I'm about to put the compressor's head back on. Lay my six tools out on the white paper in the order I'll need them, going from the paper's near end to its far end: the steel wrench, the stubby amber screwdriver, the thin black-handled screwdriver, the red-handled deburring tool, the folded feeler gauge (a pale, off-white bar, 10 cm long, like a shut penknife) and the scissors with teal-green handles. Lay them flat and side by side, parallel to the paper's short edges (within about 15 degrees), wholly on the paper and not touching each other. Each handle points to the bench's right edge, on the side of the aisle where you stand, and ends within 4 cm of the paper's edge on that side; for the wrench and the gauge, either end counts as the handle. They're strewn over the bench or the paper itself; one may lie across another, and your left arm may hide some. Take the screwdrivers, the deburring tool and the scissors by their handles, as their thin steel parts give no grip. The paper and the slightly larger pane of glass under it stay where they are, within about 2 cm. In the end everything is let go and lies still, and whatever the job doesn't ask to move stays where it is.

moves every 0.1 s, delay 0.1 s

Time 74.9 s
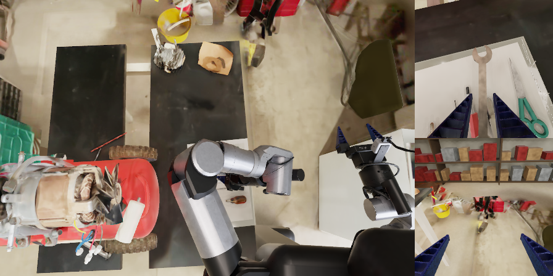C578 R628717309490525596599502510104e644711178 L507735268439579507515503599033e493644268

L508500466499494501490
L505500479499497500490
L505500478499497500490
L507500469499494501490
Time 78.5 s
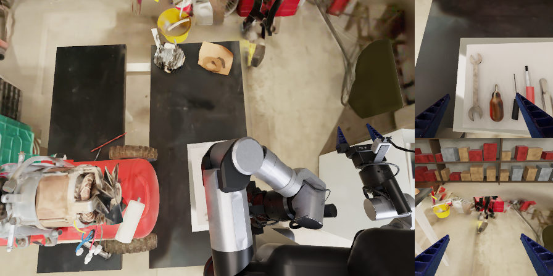C578 R628717309490525596599502510104e644711178 L522726237436576489489504599100e513641271

hold
hold
hold
hold
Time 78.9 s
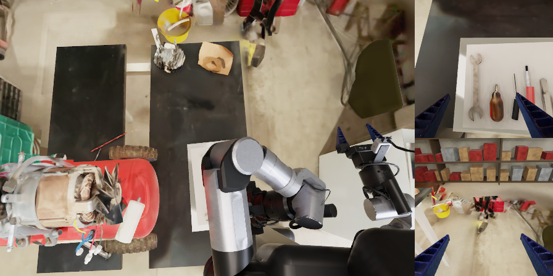C578 R628717309490525596599502510104e644711178 L522726237436576489489504599100e513641271

hold
hold
hold
hold
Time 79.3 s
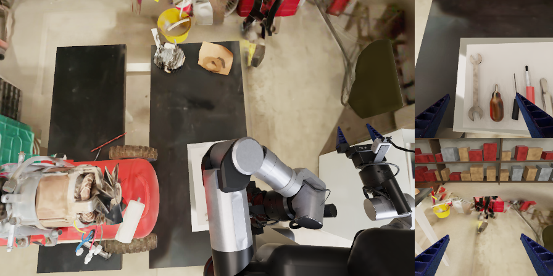C578 R628717309490525596599502510104e644711178 L522726237436576489489504599100e513641271

done
